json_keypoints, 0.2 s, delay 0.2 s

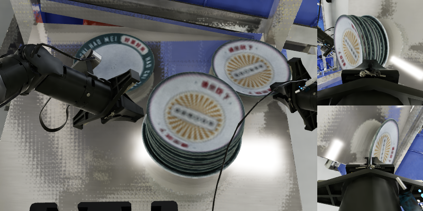R 432 -315 32, 62 46 -64, 52 37 77, 7. L 307 4 121, 9 -73 -68, -13 66 -74, 0. Camera -126 -13 762, 57 -4 -82, -1 -100 4
{"right": {"points": [357.4, -370.0, 108.4, 424.9, -320.5, 21.4, 439.1, -310.4, 42.4]}, "left": {"points": [295.4, 91.3, 201.6, 305.3, 10.2, 113.2, 307.9, -3.1, 127.9]}}

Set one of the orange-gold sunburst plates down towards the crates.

{"right": {"points": [352.0, -366.9, 107.6, 419.7, -314.2, 23.2, 430.1, -306.7, 38.5]}, "left": {"points": [296.4, 91.6, 209.8, 307.6, 8.3, 123.6, 310.0, -4.6, 138.7]}}
